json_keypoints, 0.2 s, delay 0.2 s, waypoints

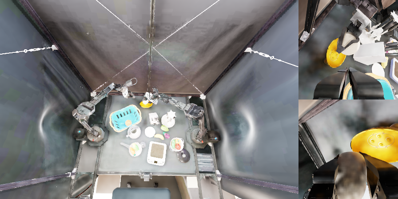R 316 37 107, 14 63 -76, -30 -71 -64, 24. L 312 132 199, -12 -78 -61, -82 -27 51, 0. Camera -206 19 1243, 43 -2 -90, 1 -100 3
{"right": {"points": [299.7, -38.2, 199.1, 323.1, 53.0, 121.5, 309.9, 21.9, 93.4]}, "left": {"points": [326.4, 226.1, 272.6, 303.6, 129.5, 204.5, 320.0, 134.8, 194.4]}}

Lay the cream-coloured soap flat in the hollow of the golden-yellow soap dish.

{"right": {"points": [300.1, -39.2, 192.3, 319.5, 42.8, 106.3, 313.6, 28.5, 93.6]}, "left": {"points": [324.4, 228.5, 285.9, 302.2, 130.6, 219.5, 318.9, 135.6, 209.6]}}
